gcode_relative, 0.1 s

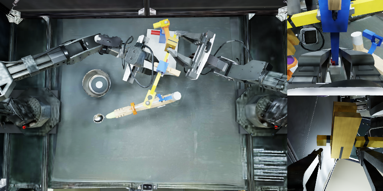R 205 -84 285, 37 90 25, -92 38 -1, 46. L 136 -47 206, -31 -87 -39, -92 38 -10, 11. Camera 1 -7 855, 8 2 -100, 0 -100 -2

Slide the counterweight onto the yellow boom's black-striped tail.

T1 G91 G1 X-0.1 Y-0.3 Z0.4 A0.0 B0.0 C0.0 S46.6
T2 G91 G1 X0.0 Y0.0 Z0.0 A0.0 B0.0 C0.0 S0.0
